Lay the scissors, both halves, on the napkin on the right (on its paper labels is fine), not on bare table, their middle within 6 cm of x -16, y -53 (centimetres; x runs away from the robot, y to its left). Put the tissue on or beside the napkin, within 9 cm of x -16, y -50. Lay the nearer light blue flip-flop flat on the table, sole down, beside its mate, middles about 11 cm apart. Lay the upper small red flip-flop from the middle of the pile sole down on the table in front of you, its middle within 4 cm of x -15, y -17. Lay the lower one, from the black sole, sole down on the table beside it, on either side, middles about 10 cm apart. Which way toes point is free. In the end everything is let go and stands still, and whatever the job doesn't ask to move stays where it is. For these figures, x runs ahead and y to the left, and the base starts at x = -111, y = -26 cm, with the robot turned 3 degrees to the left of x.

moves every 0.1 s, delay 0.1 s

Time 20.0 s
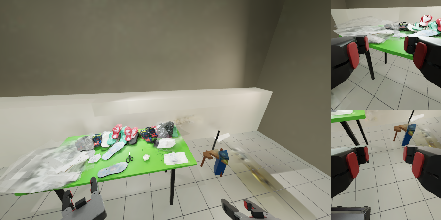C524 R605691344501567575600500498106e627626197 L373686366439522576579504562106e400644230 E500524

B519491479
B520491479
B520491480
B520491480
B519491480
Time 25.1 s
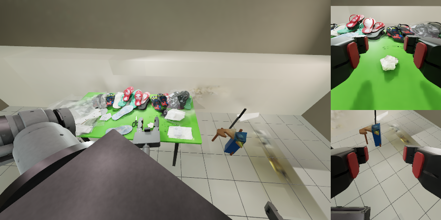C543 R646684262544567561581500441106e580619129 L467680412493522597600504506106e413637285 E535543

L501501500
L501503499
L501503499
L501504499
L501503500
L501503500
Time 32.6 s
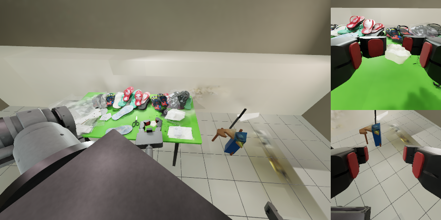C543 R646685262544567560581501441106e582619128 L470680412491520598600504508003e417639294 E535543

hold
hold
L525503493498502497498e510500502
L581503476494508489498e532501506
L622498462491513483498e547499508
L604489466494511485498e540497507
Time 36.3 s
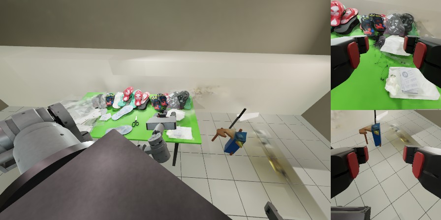C543 R646685262544567560581501441106e582619128 L502659417510561579599494491106e441631311 E535543

L496468531482503504500e544461580
L495466532482503505500
L495466532482503504500
L494466532482503504500
L495465532481504504500e514419566
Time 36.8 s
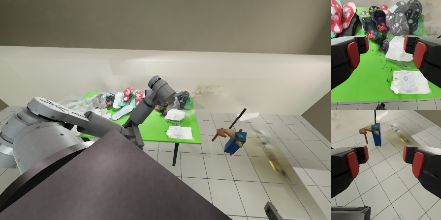C543 R646685262544567560581501441106e582619128 L498644434507584554599500487106e458607342 E536543

L495464532481503504500e504408561
L498476519490502502500
L500490505
L502498501
hold
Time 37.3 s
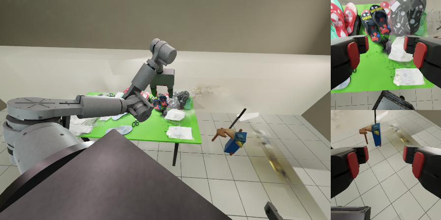C543 R646685262544567560581501441106e582619128 L497635441506590544599501485106e460586358 E536543

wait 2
L497502500499498499500e499501500
L486506501498495498500e496502501
L470512502496490497500e491505503
L455519501493485496500e486507504
L443524499492480494500e482508505
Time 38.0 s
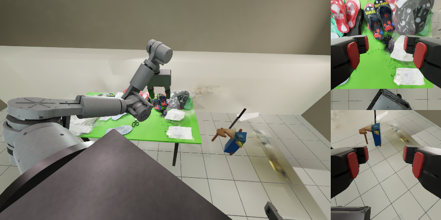C543 R646685262544567560581501441106e582619128 L487640441504592538600496497106e457588358 E536543

L434528495491476493500e478511505
L426531489489473492500e475511505
L422532484489470491500e473510505
L421532477488468490500e472511503
L422532471488466489500e471510503
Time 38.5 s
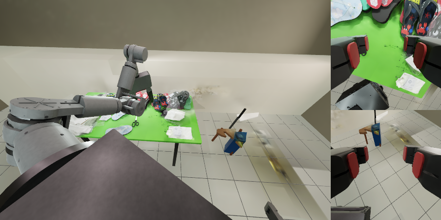C543 R646685262544567560581501441106e582619128 L445658434505598519584485553106e443594361 E536543

L426529466489465489500e470510501
L432527460489465489500e471510500
L440524458490465489500e472509499
L449521458491466488500e473508499
L458517459492468488500e474506499
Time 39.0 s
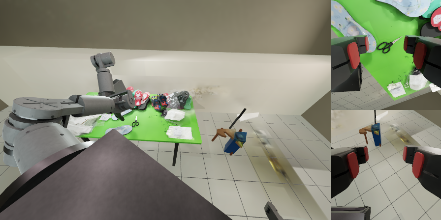C543 R646685262544567560581501441106e582619128 L413672413519598507533487593106e429598361 E536543

L466513462492470488500e476504499
L474510466493473489500e479503499
L480507472495476490500e483503498
L486505476496479491500e486502498
L490504481497483493500e489502498
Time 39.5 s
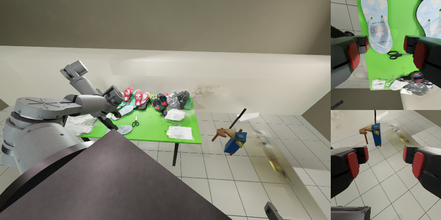C543 R646685262544567560581501441106e582619128 L402676399533594508491494599106e421600360 E535543

L494502488498488495500e492501499
L497501493499493497500e495500499
L498500497500497499500e498500500
hold
hold
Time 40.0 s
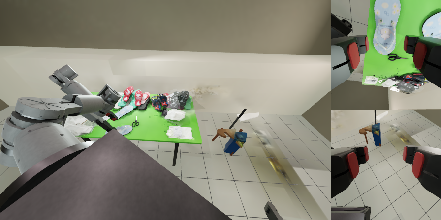C543 R646685262544567560581501441106e582619128 L400677396536593511479497598106e418600360 E536543

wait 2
L502505500
L504511500
L504514499
L504514499499501500500
L504513499e507499501
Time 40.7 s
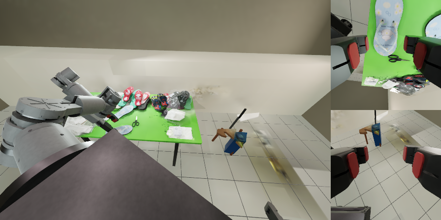C543 R646685262544567560581501441106e582619128 L401682395536593510479498598106e420602358 E536543

L503513500e508499501
L503513499
L503514500
L503512500
L502511500
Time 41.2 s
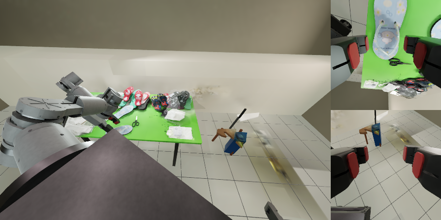C543 R646685262544567560581501441106e582619128 L403688395536593510479498598106e422603358 E536543

L500511500
L500508500
L500505500
L500502500500500500460e502496503
L500501500500500500460e502495503
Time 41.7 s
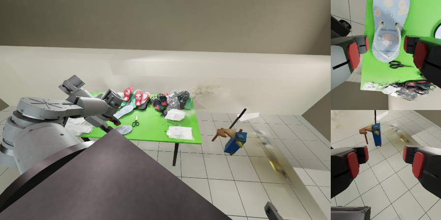C543 R646685262544567560581501441106e582619128 L403692394536593510479498598075e423605357 E536543

L500500499500500500460
L500500500500500500460
L500500500500500500460
L500500500500500500460
L499500500500500500460
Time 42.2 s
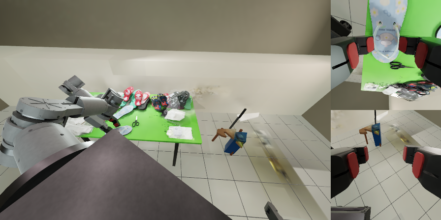C543 R646685262544567560581501441106e582619128 L403692394536593510479498598054e423603358 E536543

L500491500
L500483500
L501469500
L499458501
L500473501
L501492500e502492505
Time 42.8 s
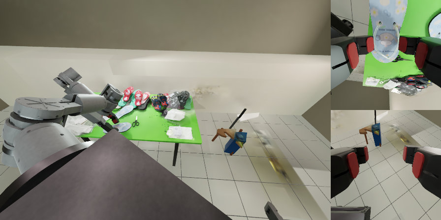C543 R646685262544567560581501441106e582619128 L403678395536593510479497598054e423599360 E536543

Le502495503
hold
hold
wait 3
L499501504500499500490e500499500
L499503513500494501490e503499500
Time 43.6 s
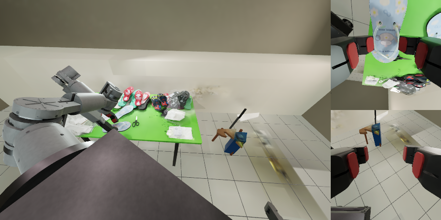C543 R646685262544567560581501441106e582619128 L403679395536593510477498597054e424597361 E536543

L499505524499487501490e507499500
L499506534499483501490e509498500
L500505541500480501490e511498500
L502503543501480500490e512498500
L504502540502481499490e511498500
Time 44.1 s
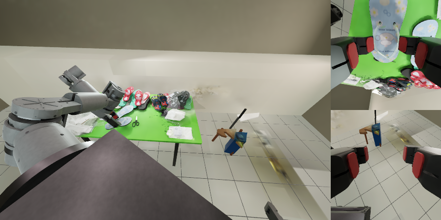C543 R646685262544567560581501441106e582619128 L402681412530593519450498586054e427597362 E536543

L504500533502485499490e510499500
L503500520501491499490e506499500
L501500508500496500490e502499500
hold
hold
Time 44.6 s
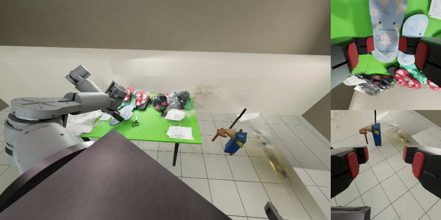C543 R646685262544567560581501441106e582619128 L404681421528593525437498578054e430596361 E536543

hold
hold
L501505501501499501490
L501511501503498503490
L502511501503499503490
L502512500503499502490
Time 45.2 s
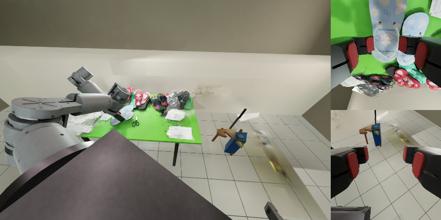C543 R646685262544567560581501441106e582619128 L405684422525592529436493576053e435599359 E536543

L502513501503498503490
L502510501
L501507500
L500507500
L500505500
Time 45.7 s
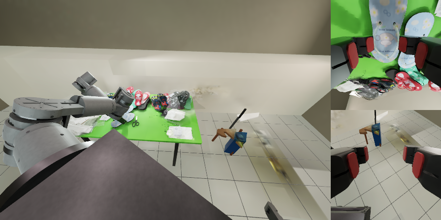C543 R646685262544567560581501441106e582619128 L405689422522592531435490575053e439602356 E536543

L500504500
L500502500500500500524
L501500499500500500524
L502499498500500500540
L503500497500500500524
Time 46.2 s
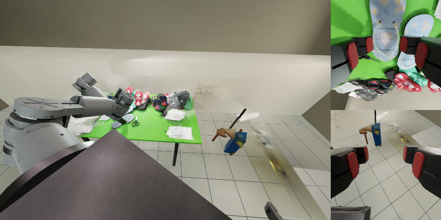C543 R646685262544567560581501441106e582619128 L406689422522592532435490575082e439603355 E536543

L504500496500500500528
L505499495500500500526
L502495496500500500507
L499491496
L495480493
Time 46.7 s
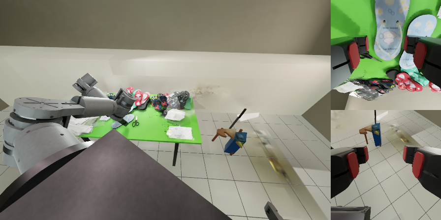C543 R646685262544567560581501441106e582619128 L407689419522592531435490575106e441602355 E536543

L493470490
L499476494500507505500
L506485499499513509500
L509489501499515511500
L509490501499515511500
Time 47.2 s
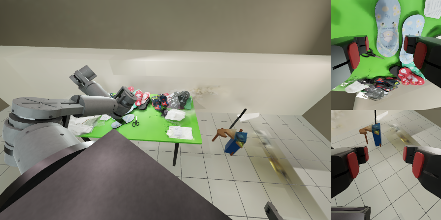C543 R646685262544567560581501441106e582619128 L406678418516595528448484584106e442600356 E536543

L509491501499516511500
L508490501499516511500
L508490501499515511500
L509490500498515511500
L509490500498515511500
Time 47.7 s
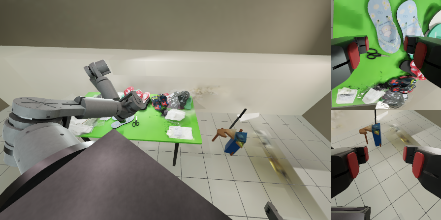C543 R646685262544567560581501441106e582619128 L411672419504597524476478595106e448601353 E536543

L508490500499515511500
L508491500499515511500
L508490501499515511500
L508490501499516511500
L508490500499516512500
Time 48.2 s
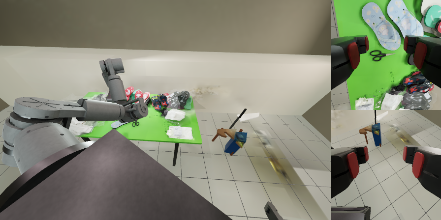C543 R646685262544567560581501441106e582619128 L415667419491597523508478597106e453603350 E536543

L508490500499515512500
L509490500498515511500
L508490501498515511500
L508490501499515511500
L508491500499515511500
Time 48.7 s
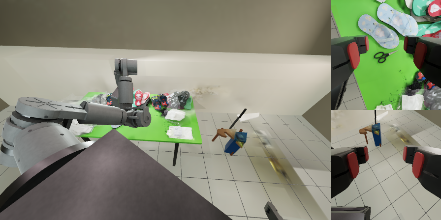C543 R646685262544567560581501441106e582619128 L420661420476593526541486590106e457606345 E536543

L508491500499515511500
L508490500499515511500
L508490500499515511500
L508491500498515512500
L508491501498515512500
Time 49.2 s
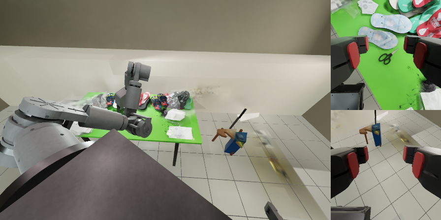C543 R646685262544567560581501441106e582619128 L425655421465588533566498575106e459609341 E536543

L505494500499509506500e496507497
L501499499500503501500e495504500
hold
hold
hold
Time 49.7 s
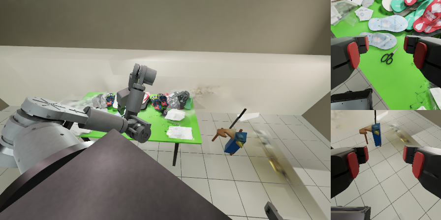C543 R646685262544567560581501441106e582619128 L426655420464587534571501571106e458612339 E536543

hold
L496500501501499502500e498502499
L483502503503497506500e493510495
L468503506506495512500e485519489
L458503510510495517500e476527482
L455501512513496521500e468533475
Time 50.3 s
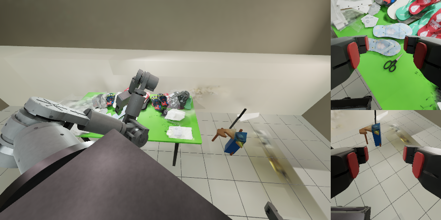C543 R646685262544567560581501441106e582619128 L415656422450577539565505576106e451618334 E536543

L460499514515499522500e462534470
L472499515517505522500e457533464
L490503514518511521500e452531457
L510511509516516517500e450525454
L529521502513521513500e450518453
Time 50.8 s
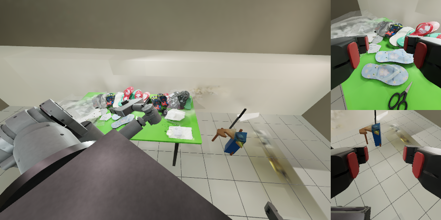C543 R646685262544567560581501441106e582619128 L405657429434540564571505570106e430633316 E536543

L543532491510524509500e451512453
L552542479506524504500e454506456
L552546469502523501500e460501461
L547544465499520499500e466497466
L536536467498515498500e475496474
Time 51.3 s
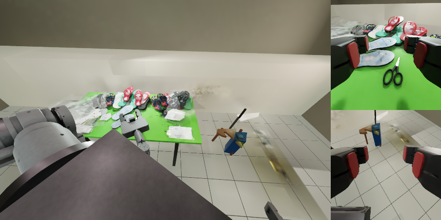C543 R646685262544567560581501441106e582619128 L431679417465529589594504535106e409637296 E536543

L521522478499509499500e485497485
L508509491499504500500e493498494
L502502498
hold
hold
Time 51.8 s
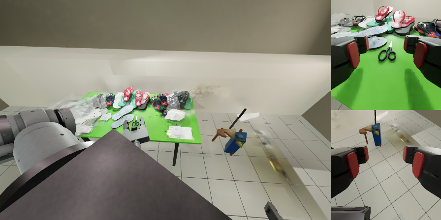C543 R646685262544567560581501441106e582619128 L435684412471530591596504529106e404637291 E536543

hold
L500501500
L500503500
L501504500
L501504500
L501504501
L500504501
L501503500
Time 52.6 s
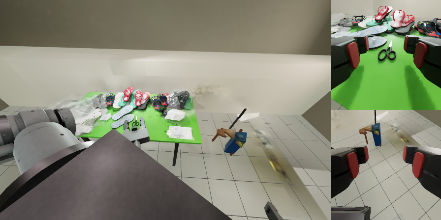C543 R646685262544567560581501441106e582619128 L435685413471530591596505529106e404637291 E536543

L501504500501501500500
L501504501
L500503500
L500502500
L500503500
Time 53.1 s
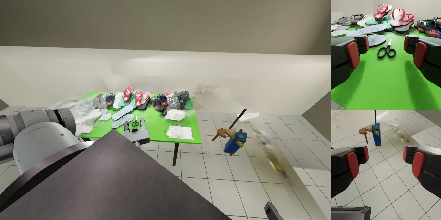C543 R646685262544567560581501441106e582619128 L435687413472529591596504528106e405637291 E536543

L500504500
L501504501
L501504501
L501504500
L501504500
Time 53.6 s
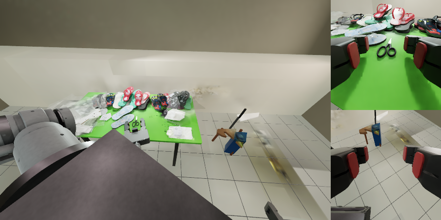C543 R646685262544567560581501441106e582619128 L435689413472529591596504528106e405637292 E536543

L500502500
L500502500
L500503500
L500504500
L500504500
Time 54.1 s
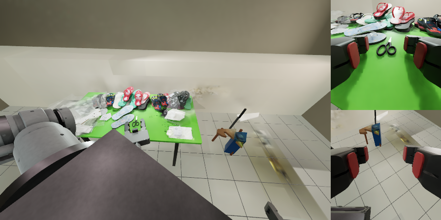C543 R646685262544567560581501441106e582619128 L435690413472529592596504528106e405637292 E536543

L500502500
L500502501
L500502501
L500502500
L500502500
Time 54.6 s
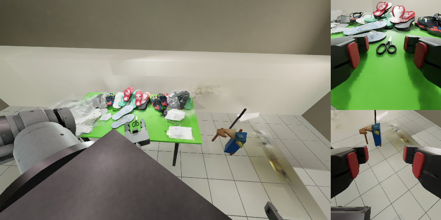C543 R646685262544567560581501441106e582619128 L435692413472529592596504528106e406637292 E536543

L500502500
L501502500
L501502500
L500502500
L500502500
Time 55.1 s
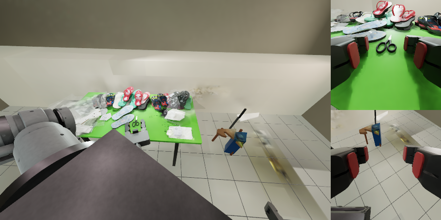C543 R646685262544567560581501441106e582619128 L435693413472529592596505528106e406637292 E536543

L500502500
L500503500499500500500
L500503499499499500500
L500500500500500500500
hold
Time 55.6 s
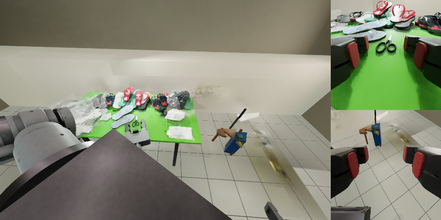C543 R646685262544567560581501441106e582619128 L436693413471529591596505529106e407637293 E536543

hold
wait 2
L500501497500499500460
L499501495500499500460
L500500497500500500460
L500500500500500500460
